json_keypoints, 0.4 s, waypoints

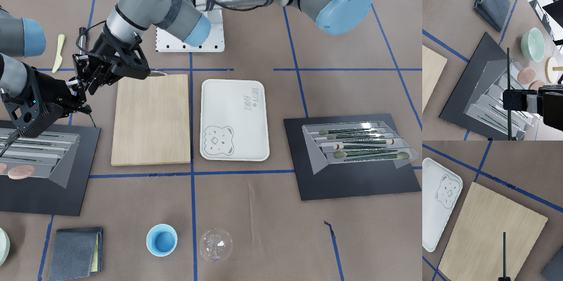R 499 -261 229, -20 38 -90, 41 -80 -43, 4. L 444 -261 232, 32 -62 -72, 32 -64 70, 21. Camera 847 -13 808, -40 8 -91, 6 100 6
{"right": {"points": [523.0, -306.5, 337.7, 494.2, -251.0, 234.5, 503.9, -270.0, 224.3]}, "left": {"points": [405.9, -186.3, 318.3, 450.6, -274.1, 246.8, 437.3, -247.7, 217.9]}}

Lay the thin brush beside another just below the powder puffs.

{"right": {"points": [524.3, -307.7, 343.2, 496.6, -253.5, 239.3, 504.9, -269.6, 230.6]}, "left": {"points": [406.2, -182.4, 319.5, 450.9, -270.1, 247.9, 437.6, -243.8, 219.2]}}
